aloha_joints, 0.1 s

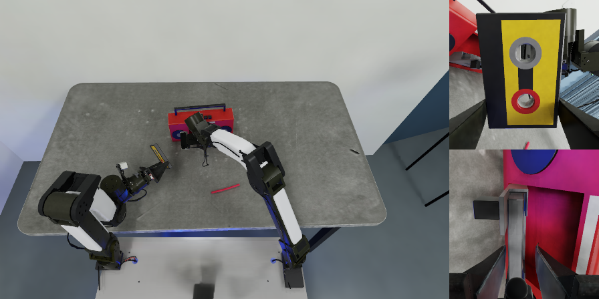R joints 40 130 104 -28 20 -64, 482 15 72, 62 8 -78, 78 9 62, 27. L joints -9 92 5 88 38 -50, 291 147 151, 69 -72 -1, -46 -44 77, 64. Camera -199 -42 981, 56 -3 -83, -1 -100 3
[-0.150, 1.614, 0.095, 1.537, 0.667, -0.864, 0.73, 0.702, 2.269, 1.811, -0.489, 0.352, -1.121, 0.30]

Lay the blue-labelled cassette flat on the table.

[-0.150, 1.614, 0.095, 1.537, 0.667, -0.864, 0.26, 0.702, 2.273, 1.811, -0.490, 0.346, -1.126, 0.31]
